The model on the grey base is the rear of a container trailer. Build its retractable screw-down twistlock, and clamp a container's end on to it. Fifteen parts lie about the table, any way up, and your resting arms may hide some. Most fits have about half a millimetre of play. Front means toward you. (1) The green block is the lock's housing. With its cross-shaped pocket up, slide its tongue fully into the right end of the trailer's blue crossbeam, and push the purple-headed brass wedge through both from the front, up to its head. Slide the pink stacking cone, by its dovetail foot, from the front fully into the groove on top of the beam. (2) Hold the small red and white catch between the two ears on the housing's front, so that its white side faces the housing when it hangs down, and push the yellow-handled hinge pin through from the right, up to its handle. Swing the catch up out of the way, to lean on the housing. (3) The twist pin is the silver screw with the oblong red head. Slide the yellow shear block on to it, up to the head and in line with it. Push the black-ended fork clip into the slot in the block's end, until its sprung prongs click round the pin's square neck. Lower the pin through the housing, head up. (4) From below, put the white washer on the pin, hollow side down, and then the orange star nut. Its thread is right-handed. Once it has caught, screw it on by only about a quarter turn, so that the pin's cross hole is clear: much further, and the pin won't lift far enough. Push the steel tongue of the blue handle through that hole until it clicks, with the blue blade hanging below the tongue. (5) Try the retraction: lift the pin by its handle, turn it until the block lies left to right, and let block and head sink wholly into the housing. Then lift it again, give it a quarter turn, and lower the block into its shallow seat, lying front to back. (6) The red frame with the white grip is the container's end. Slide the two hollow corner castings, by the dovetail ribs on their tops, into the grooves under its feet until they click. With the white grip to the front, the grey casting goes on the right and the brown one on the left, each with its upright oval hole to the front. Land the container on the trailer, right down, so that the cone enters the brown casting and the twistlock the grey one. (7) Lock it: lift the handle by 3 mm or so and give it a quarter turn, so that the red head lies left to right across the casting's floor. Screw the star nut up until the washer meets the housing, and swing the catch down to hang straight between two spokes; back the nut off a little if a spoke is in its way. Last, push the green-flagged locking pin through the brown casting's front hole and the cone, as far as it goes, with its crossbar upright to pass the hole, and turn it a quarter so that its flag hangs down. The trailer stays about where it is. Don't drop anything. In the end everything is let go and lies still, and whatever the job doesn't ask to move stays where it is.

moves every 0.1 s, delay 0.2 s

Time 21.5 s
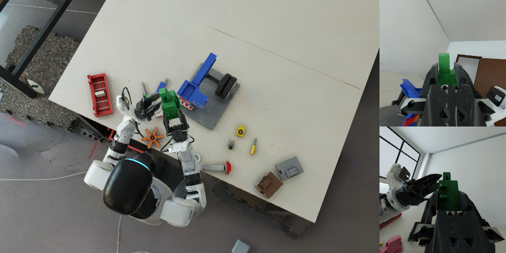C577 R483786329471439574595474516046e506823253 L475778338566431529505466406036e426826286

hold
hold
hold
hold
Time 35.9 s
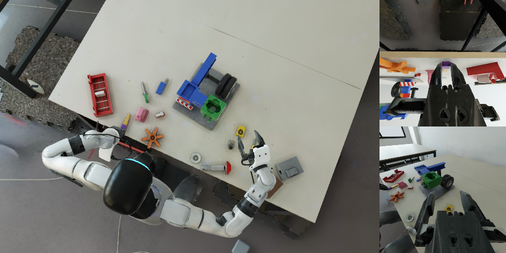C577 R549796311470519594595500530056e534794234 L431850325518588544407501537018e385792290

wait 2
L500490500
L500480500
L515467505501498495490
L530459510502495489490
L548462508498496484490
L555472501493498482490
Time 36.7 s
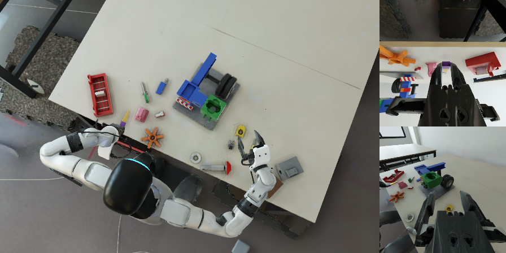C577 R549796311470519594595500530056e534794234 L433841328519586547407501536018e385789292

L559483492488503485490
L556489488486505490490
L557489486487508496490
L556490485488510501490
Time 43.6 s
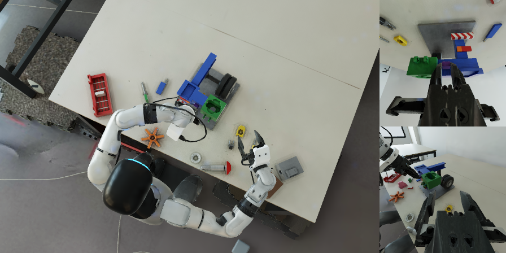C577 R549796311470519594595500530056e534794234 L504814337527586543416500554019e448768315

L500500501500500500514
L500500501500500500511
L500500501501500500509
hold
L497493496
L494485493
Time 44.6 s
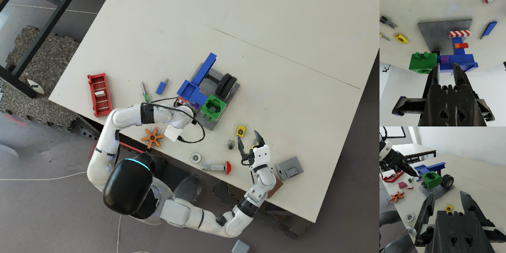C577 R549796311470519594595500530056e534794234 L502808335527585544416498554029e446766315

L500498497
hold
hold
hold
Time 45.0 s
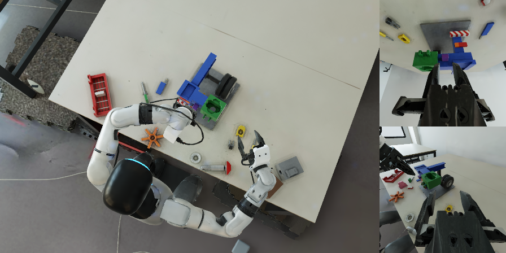C577 R549796311470519594595500530056e534794234 L502806334527586544416499555029e446764315

hold
hold
hold
hold
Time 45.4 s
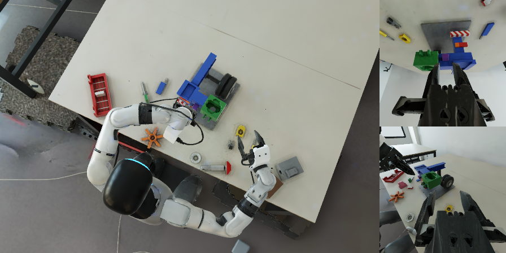C577 R549796311470519594595500530056e534794234 L502806334528586543416499555029e445764315

L498505501492499495512
L496510501485499490512
L494516499475498484507
L494519495469499480500
L493518493467497476500
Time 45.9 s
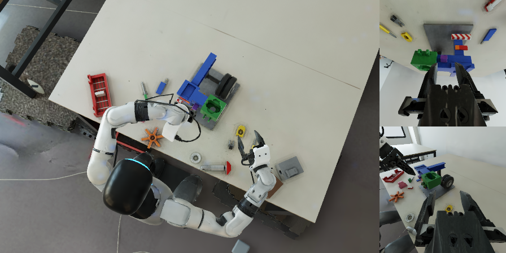C577 R549796311470519594595500530056e534794234 L500809335535588531415516550040e440768318

L493514493467495474500
L493511492469493473500
L494509491469493472500
L492507492470490472500
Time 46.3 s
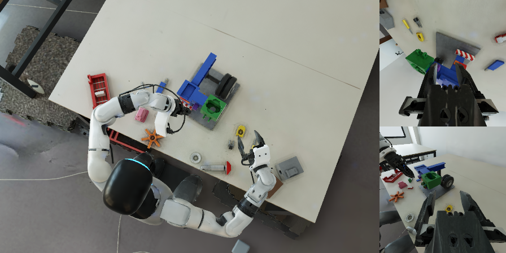C577 R549796311470519594595500530056e534794234 L496816335556583504421553531041e429776320

L491506493471489471500
L488504495472486471500
L487502493473486471500
L485500495474484472500
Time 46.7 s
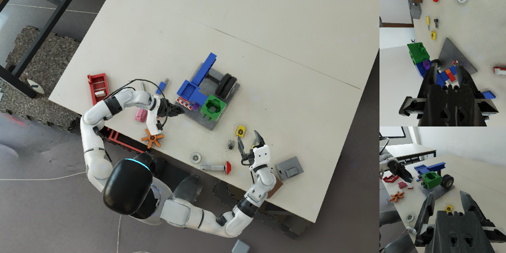C577 R549796311470519594595500530056e534794234 L491821334580558489441581495041e417787319

L484500495474482472500
L481499496474480472500e475527477
L478499497475479472500
L476497499476477472500
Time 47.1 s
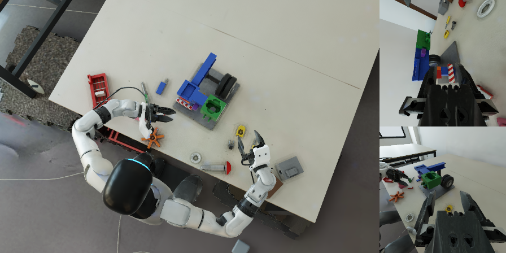C577 R549796311470519594595500530056e534794234 L484825333596527496474587457041e407796312

L474497500477476474500
L472500499476475475500
L470501499476475476500
L469503499476473476500
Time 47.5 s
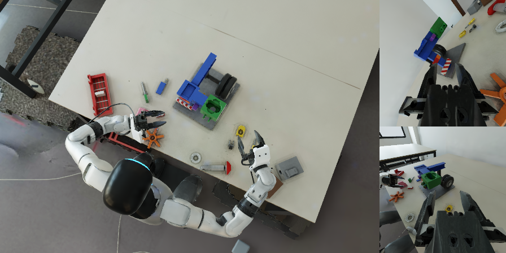C577 R549796311470519594595500530056e534794234 L475826333598500522516572432041e400804303

L468505498476473477500
L468509499476472479500
L467512500476471480500
L468517501476470482500
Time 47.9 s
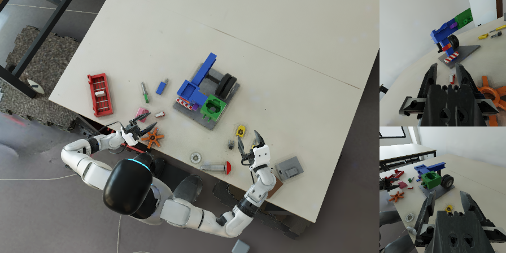C577 R549796311470519594595500530056e534794234 L463829333582487556556542429041e395809293

L468522502476470485500
L472524503479473489500
L477525502481476492500
L487517498488486495500
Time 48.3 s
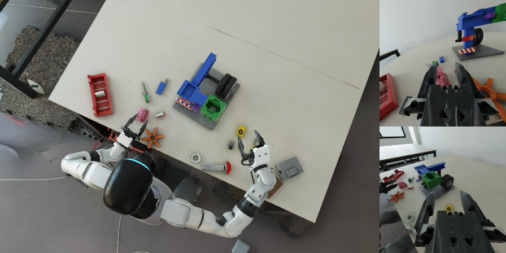C577 R549796311470519594595500530056e534794234 L452834336553491585585512448041e395813285

L495510494493495498500
L499506492496500499500
L500505492496501499500e499502491
L500505492497501499500
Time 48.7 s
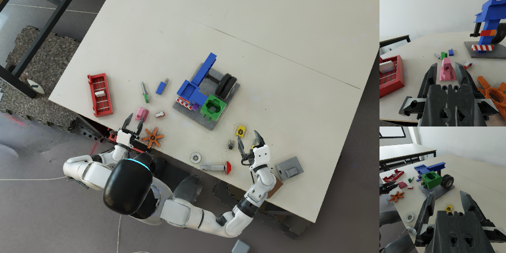C577 R549796311470519594595500530056e534794234 L447838338537498593593502463041e396815283

L501504492
L503502494
L502502495
L502501495
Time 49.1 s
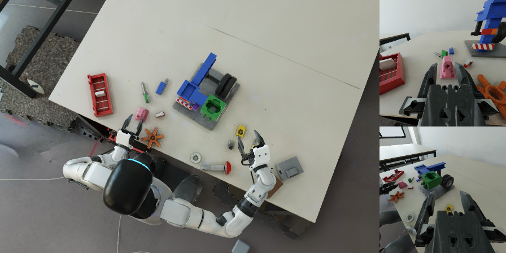C577 R549796311470519594595500530056e534794234 L447839337537500593593501463041e396816281

L501501497
hold
hold
hold
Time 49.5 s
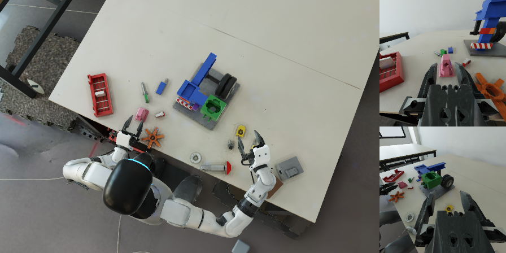C577 R549796311470519594595500530056e534794234 L447839336537501593593500463041e396816280

hold
L502500506
L504500512
L505501517500498500500
L504502519
L505502520
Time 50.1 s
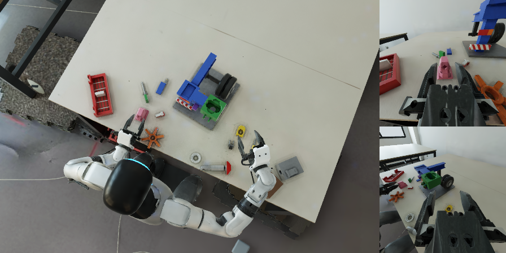C577 R549796311470519594595500530056e534794234 L449839338539500592592500461041e397816282

L504501520
L504501521
L504501521
L503501518
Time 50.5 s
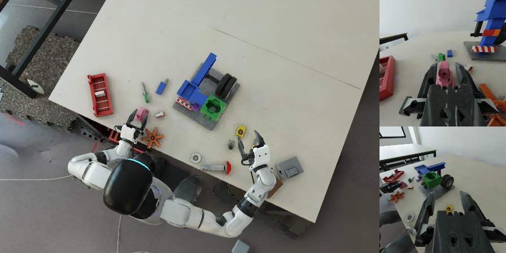C577 R549796311470519594595500530056e534794234 L452839343538500592592500462041e400818285

L501501513
L499500509
L499499506
L498498505
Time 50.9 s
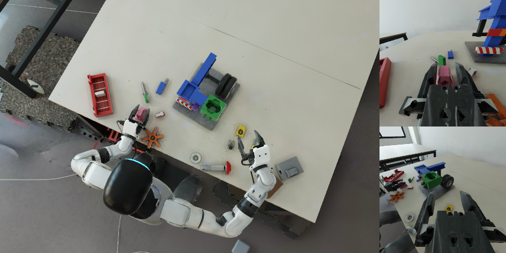C577 R549796311470519594595500530056e534794234 L453840348538500593593501462041e402818287

L499497505
L499497505
L499497505
L499498503
L499499502
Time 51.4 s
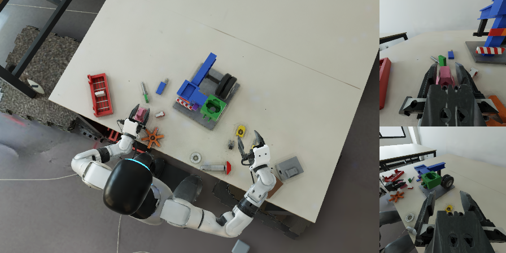C577 R549796311470519594595500530056e534794234 L453840348537501593593501463041e402818287

hold
hold
L499500500500500500460
L499500500500500500460
L500500500500500500474
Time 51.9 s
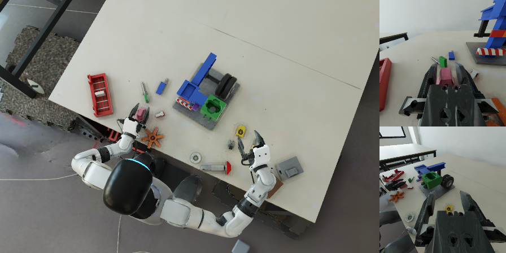C577 R549796311470519594595500530056e534794234 L453840349537500593593500463033e402818288

L500500500500500500475
L500500500500500500474
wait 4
L500492500
L500483501
L512468500500501497490
L524459499499501494490
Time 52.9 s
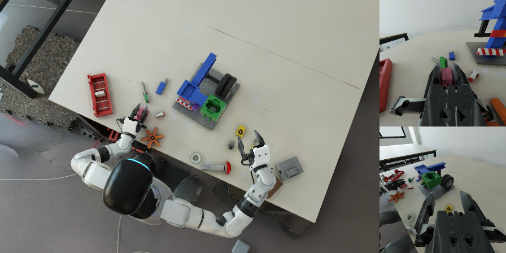C577 R549796311470519594595500530056e534794234 L452838349537500593593501463026e401817289

L537456497499503492490
L542458496498504491490
L545461493498505493490
L546462491497506496490
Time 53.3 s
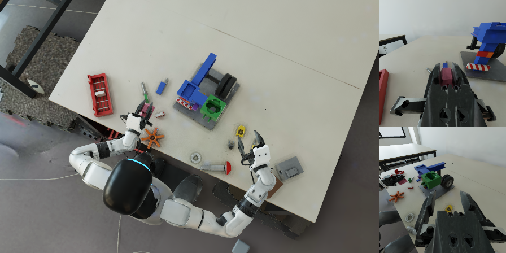C577 R549796311470519594595500530056e535794234 L463823349539498592592493461026e403815294

L546463488498507500490
L545464487499508503490
L544464487502508507490
L544465487504508509490
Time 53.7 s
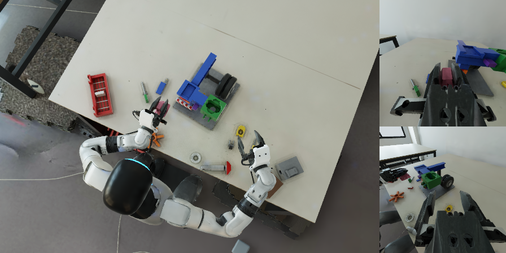C577 R549796311470519594595500530056e535794234 L480809347546498589588490455026e413814302

L531477493503506508490
L517491499501503505490
L508497504e508500501
L508494505501500500490
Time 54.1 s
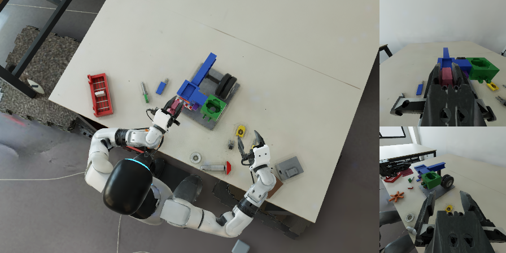C577 R549796311470519594595500530056e535794234 L491800344553500585585500447026e422811309

L507491506502501500490
L506490507503500500490
L506491505
L503493503
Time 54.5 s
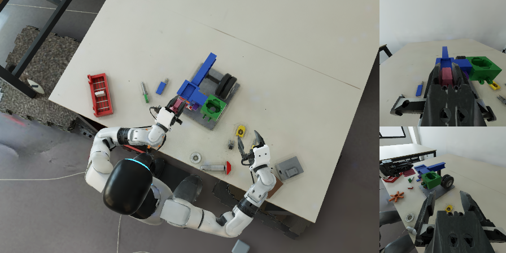C577 R549796311470519594595500530056e535794234 L493800346553501585585501447026e424811309

L502493501
L501493500
L501493500
L501492500
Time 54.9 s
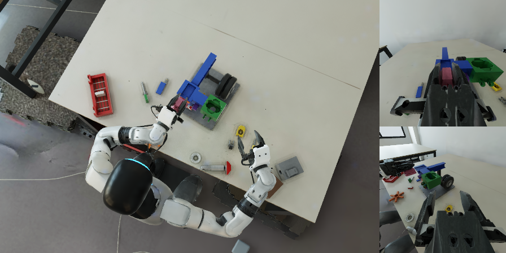C577 R549796311470519594595500530056e535794234 L494800346553501585585502447026e425810309

L501494500
L501496500
L501498500
L500498500
hold
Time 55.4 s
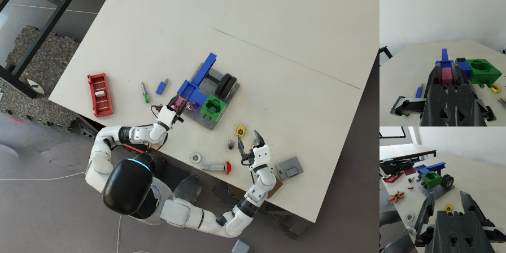C577 R549796311470519594595500530056e535794234 L495799346553500585585501447026e425810310

hold
L501499503500499501490
L502500505498499503490
L502502506498499503490
L502505505497499502490
L502504505
L502503505
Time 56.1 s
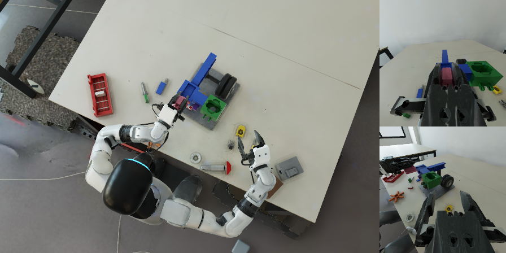C577 R549796311470519594595500530056e535794234 L495797348552500585585502448026e427809310

L503502506
L503501507
L503500507
L503500508
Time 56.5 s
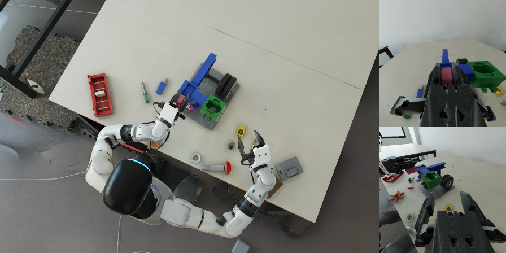C577 R549796311470519594595500530056e535794234 L496798349552502585585503448026e428809311

L504500509
L503500508
L504500508
L504500508
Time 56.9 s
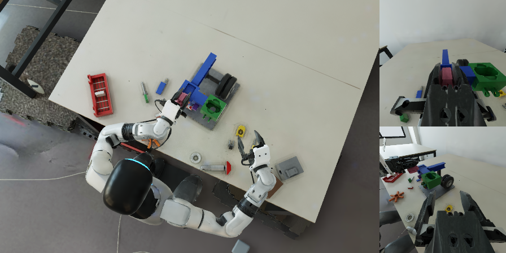C577 R549796311470519594595500530056e535794234 L497798351552502585585502448026e429808311

L504500507
L504500507
L504500508
L504500508
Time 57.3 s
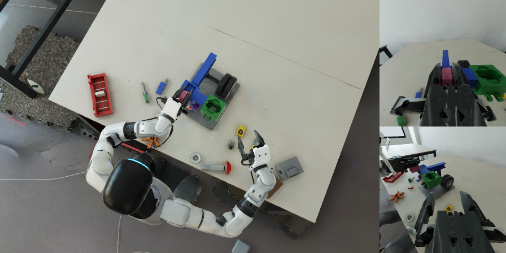C577 R549796311470519594595500530056e535794234 L499798353552502586586501448026e430808311

L500500500
L500500500
hold
hold
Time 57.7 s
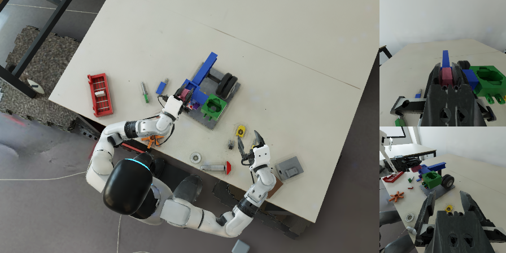C577 R549796311470519594595500530056e535794234 L499798355552502585585502448026e431807312

hold
L502500502
L504500505501501500490
L504500507
L500500500500500500490
L500500500
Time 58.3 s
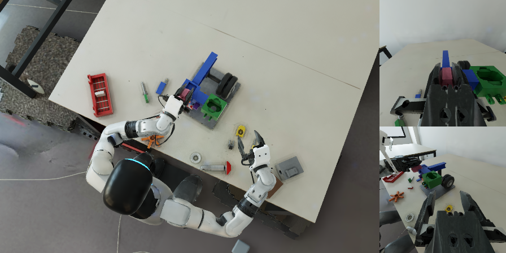C577 R549796311470519594595500530056e535794234 L500798356552502585585502447026e431807312

hold
hold
hold
L501499503
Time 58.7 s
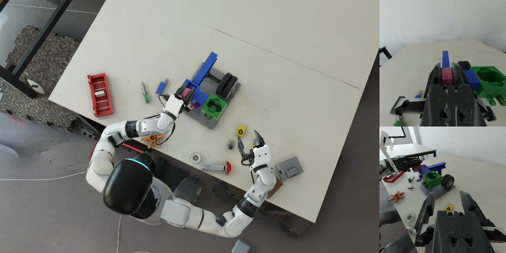C577 R549796311470519594595500530056e535794234 L500798356552502585585502448026e431807312

L501498506501500499490
L501497507
L501496508
L501496508
L500496508
L500495509502498499490
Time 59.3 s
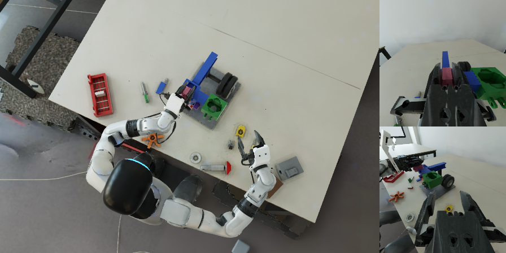C577 R549796311470519594595500530056e534794234 L501798357553502585585502447026e432807312

L500495509
L501495510
L501496509
L501497506
